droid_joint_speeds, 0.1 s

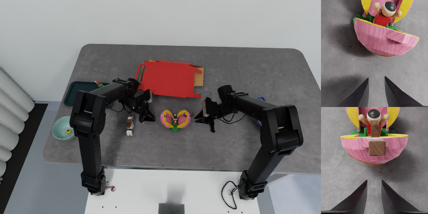R joints 12 102 59 -34 -43 -72, 309 -122 49, 2 70 -71, 100 -2 0, 16. L joints -16 113 76 -51 43 60, 312 92 43, -18 -66 -73, -93 -12 34, 17. Camera -137 34 872, 53 2 -85, 3 -100 -1

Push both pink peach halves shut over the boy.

[0.00, 0.01, 0.00, -0.01, 0.00, -0.02, 0.84, 0.00, 0.02, 0.03, -0.01, 0.02, 0.01, 0.81]
